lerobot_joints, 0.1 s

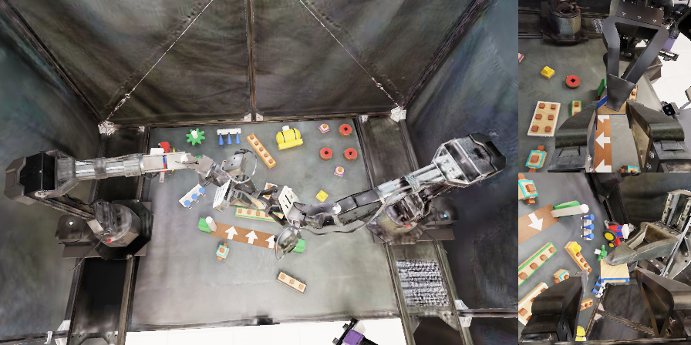R joints 17 -8 25 -64 39 2, -9 -4 254, 36 79 -50, 35 39 85, 56. L joints 14 -9 26 -60 36 58, -3 9 252, -36 -78 -51, -93 25 27, 31. Camera -276 10 1033, 42 -2 -91, -5 -100 0
{"right_j1.pos": 17.1, "right_j2.pos": -7.6, "right_j3.pos": 25.5, "right_j4.pos": -64.2, "right_j5.pos": 38.7, "right_j6.pos": 1.8, "right_grip.pos": 87, "left_j1.pos": 13.7, "left_j2.pos": -8.9, "left_j3.pos": 25.7, "left_j4.pos": -59.9, "left_j5.pos": 36.1, "left_j6.pos": 57.6, "left_grip.pos": 47}

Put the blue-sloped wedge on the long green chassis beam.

{"right_j1.pos": 17.1, "right_j2.pos": -7.6, "right_j3.pos": 25.5, "right_j4.pos": -64.3, "right_j5.pos": 38.7, "right_j6.pos": 1.8, "right_grip.pos": 82, "left_j1.pos": 13.7, "left_j2.pos": -8.9, "left_j3.pos": 25.7, "left_j4.pos": -59.9, "left_j5.pos": 36.1, "left_j6.pos": 57.6, "left_grip.pos": 0}
